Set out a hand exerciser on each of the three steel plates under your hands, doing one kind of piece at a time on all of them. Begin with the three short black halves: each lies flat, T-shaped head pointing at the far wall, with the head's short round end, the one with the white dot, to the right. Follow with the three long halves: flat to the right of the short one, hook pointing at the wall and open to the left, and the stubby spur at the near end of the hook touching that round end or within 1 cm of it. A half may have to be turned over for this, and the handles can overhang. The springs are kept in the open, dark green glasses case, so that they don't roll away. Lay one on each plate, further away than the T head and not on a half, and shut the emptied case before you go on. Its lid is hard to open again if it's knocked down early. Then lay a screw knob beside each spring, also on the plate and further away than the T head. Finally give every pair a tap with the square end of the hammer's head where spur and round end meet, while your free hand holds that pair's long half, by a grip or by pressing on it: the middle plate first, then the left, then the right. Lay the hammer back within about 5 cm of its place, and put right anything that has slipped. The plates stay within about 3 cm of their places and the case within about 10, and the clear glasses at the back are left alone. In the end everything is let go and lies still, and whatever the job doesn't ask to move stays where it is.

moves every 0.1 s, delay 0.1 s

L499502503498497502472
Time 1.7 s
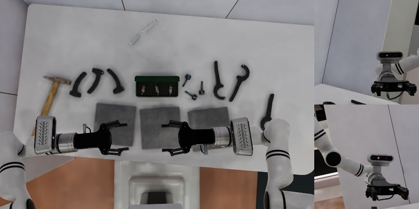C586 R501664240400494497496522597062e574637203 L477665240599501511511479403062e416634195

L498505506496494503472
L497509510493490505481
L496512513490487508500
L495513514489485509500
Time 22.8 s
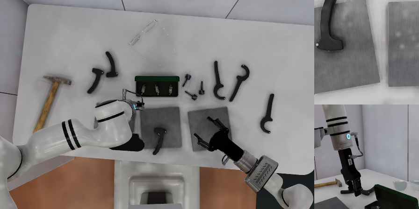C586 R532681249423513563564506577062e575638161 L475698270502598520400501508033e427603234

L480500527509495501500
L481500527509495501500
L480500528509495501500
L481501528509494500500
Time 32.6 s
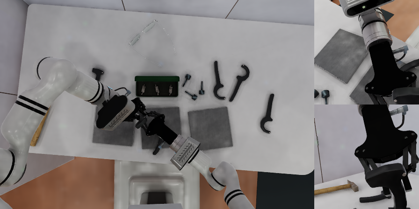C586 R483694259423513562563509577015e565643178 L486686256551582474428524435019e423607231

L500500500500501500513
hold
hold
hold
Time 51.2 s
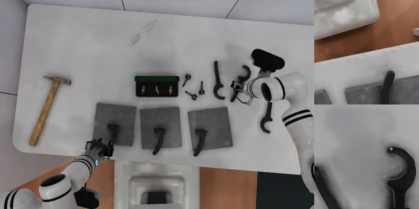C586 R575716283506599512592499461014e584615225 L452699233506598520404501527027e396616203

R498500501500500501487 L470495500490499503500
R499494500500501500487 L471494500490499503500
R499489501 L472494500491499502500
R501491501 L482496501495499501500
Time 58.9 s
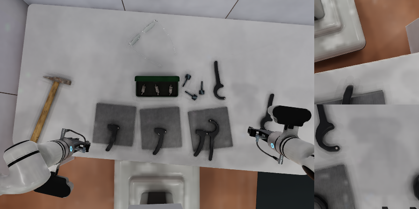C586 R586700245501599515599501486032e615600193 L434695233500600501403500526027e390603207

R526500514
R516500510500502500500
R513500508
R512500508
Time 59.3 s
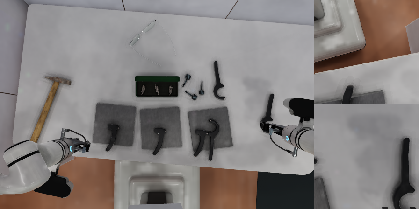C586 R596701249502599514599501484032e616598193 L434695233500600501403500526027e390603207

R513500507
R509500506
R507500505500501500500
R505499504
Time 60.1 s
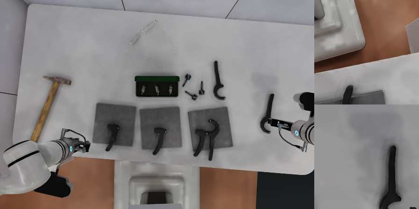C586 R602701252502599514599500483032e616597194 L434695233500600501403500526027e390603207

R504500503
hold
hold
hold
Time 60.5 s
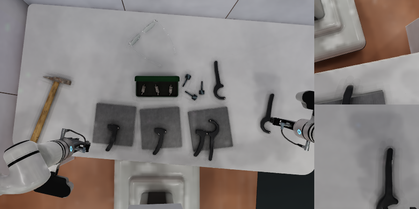C586 R604701253502599514599500483032e615598195 L434695233500600501403500526027e390603207

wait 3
R500505505
R500511509
R499519514
R499524517
R498525514
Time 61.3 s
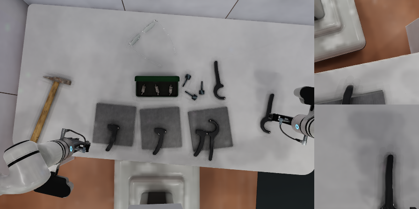C586 R605707258503599514598500482032e613602199 L434695233500600501403500526027e390603207

R496524509
R497519503
R497514501
R498509500500500500485
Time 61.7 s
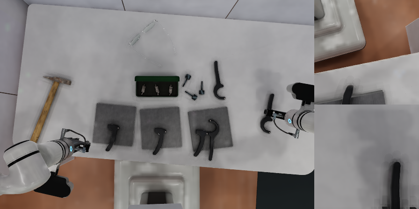C586 R605714261502599514598500483032e609607202 L434695233500600501403500526027e390603207

R499505499499500500485
R499502500500500500472
R499501500500500500480
R499501499500500500484
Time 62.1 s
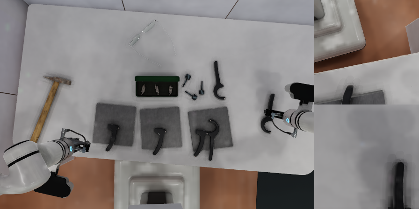C586 R604716261502599514598500482017e609608203 L434695233500600501403500526027e390603207

R500501498499500500484
R500501498499500500484
R500496499
R500490499
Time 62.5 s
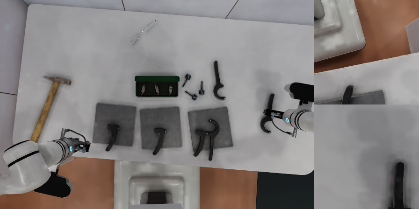C586 R604716261502599514598500483017e609607202 L434695233500600501403500526027e390603207

R500477499
R501468499
R504471498
R504477498
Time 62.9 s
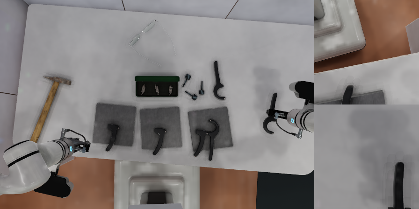C586 R604705260502599514599501483017e612603201 L434695233500600501403500526028e390603207

R502488498
R502496500
hold
hold
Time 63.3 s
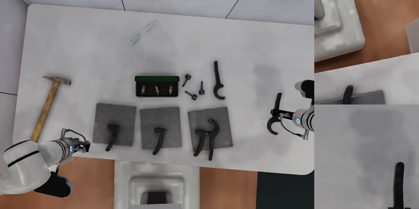C586 R604702260502599514598500483017e613600201 L434695233500600501403500526028e390603207

hold
R496499497500504500490
R491499496500507499490
R484498494500512499490
R479497492501517499490
R474497492501518499490
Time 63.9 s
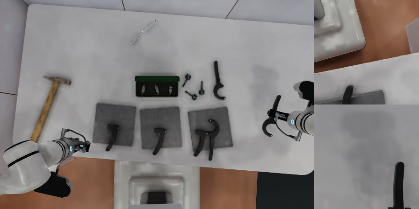C586 R600702258505599513594500467016e613601201 L434695233500600501403500526028e390603207

R474498491500518499490
R474498492500518499490
R472497494501517499490
R472498493500518499490
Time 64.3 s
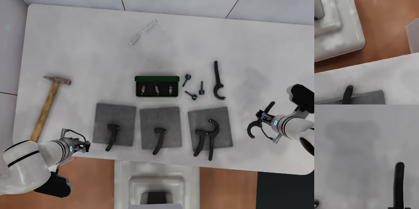C586 R588701254510599512579499438016e610605203 L434695233500600501403500526028e390603207

R472498493500518500490
R472498493501518500490
R471499493501518499490
R470499493500518499490
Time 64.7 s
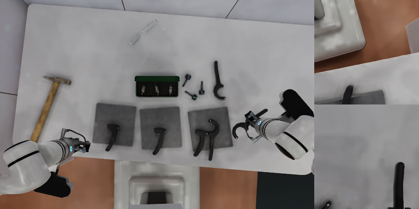C586 R579700251514599509560499420016e605610207 L434695233500600501403500526028e390603207

R470499493500518499490
R471498494501518499490
R471498494501518500490
R471499493501518500490
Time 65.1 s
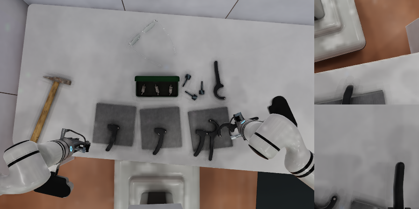C586 R566700248517598504532499405016e595618213 L434695233500600501403500526028e390603207

R471500493501518500490
R471500494501518500490
R472500494500519500490
R473500494500519499490
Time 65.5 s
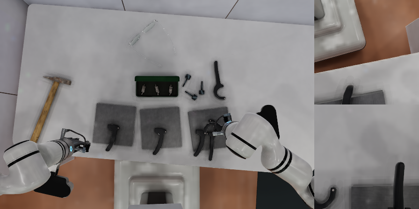C586 R556700245519598500504499400016e584623217 L434695233500600501403500526028e390603207

R473500493501519499490
R473500493501518500490
R474500493501519500490
R475500494501519500490
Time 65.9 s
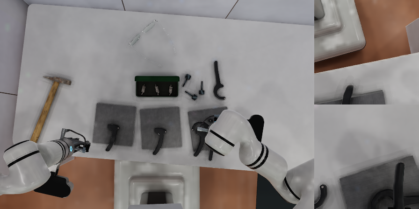C586 R546700243519598496474501403016e574627219 L434695233500600501403500526028e390603207

R474500494501518500490e479500507
R476501494501519500490e482497508
R476500495501518500490
R476501495501519500490
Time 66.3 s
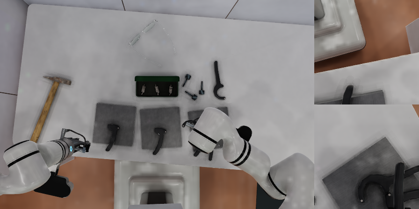C586 R537700240518598492448502415016e566627221 L434695233500600501403500526028e390603207

R477501495501519501490
R479501494501519501490e489496505
R480501494501519500490e491494508
R480500496501518500490
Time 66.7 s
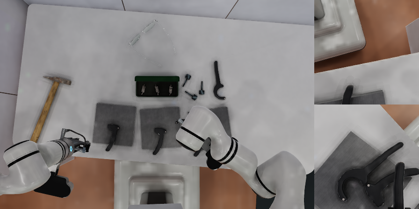C586 R528701238515598488425503434016e560628221 L434695233500600501403500526028e390603207

R481501496501519501490
R481501495501519501490
R483502495501519501490e496497503
R484502495501519501490e499496505
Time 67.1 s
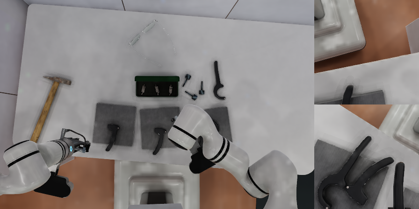C586 R521702236510598486409503458016e557628221 L434695233500600501403500526028e390603207

R486501498501519501490
R487501497501519501490
R486502496501519502490
R488503496501519502490e506500500
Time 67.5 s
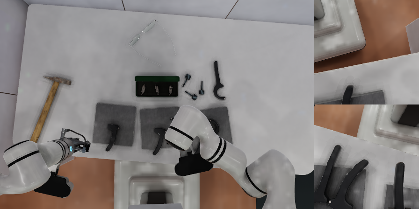C586 R516702235505599485401503485016e556628221 L434695233500600501403500526028e390603207

R489503496501519502490e508499502
R494510499501512502490
R496519499501508502490
R497522499500504500490
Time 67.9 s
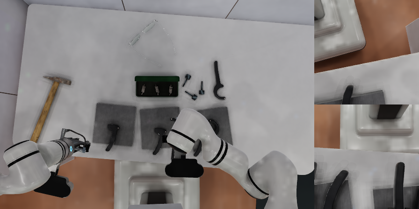C586 R513705234500599486400500503016e557629221 L434695233500600501403500526028e390603207

R495521499e499497504
R494514501e501493508
R495507503
R497502503501501501514
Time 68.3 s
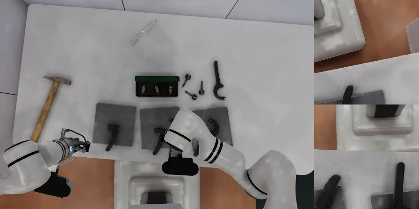C586 R511713234500599486400501506016e557629221 L434695233500600501403500526028e390603207

R499500501500500501513
R499500500500500500511
hold
hold
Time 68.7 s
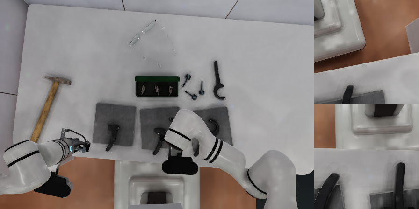C586 R511713234499599485400500506028e557628221 L434695233500600501403500526028e390603207

hold
hold
R500494501
R500489500
R500478501e506488513
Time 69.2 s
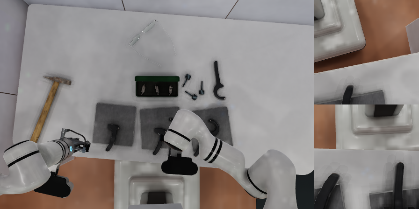C586 R511711234499599486400500506028e557627222 L434695233500600501403500526028e390603207

R500469502e507484517
R501471504
R502478503
R502489501
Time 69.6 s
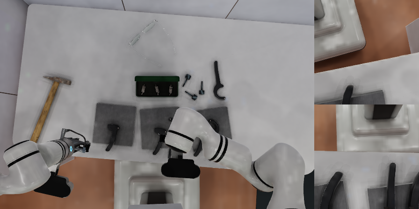C586 R511700235499599486400500506028e559623226 L434695233500600501403500526028e390603207

R501496500
hold
hold
hold
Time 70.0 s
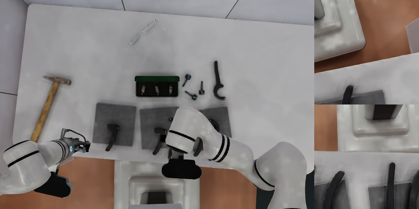C586 R511699235499599486400500506028e559623227 L434695233500600501403500526028e390603207

R504499505501499500505
R507500510502499500505
R513500519503499500500
R517500525503498501500
R521501529503498501500
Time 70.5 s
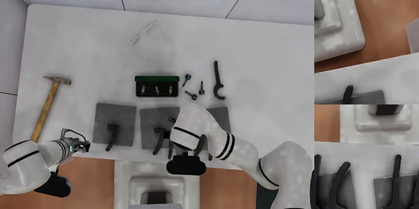C586 R514699240500599489400500503032e562621228 L434695233500600501403500526028e390603207

R521501529503498500500
R520500528504499500500
R519500528504499500500
R520501528504498500500
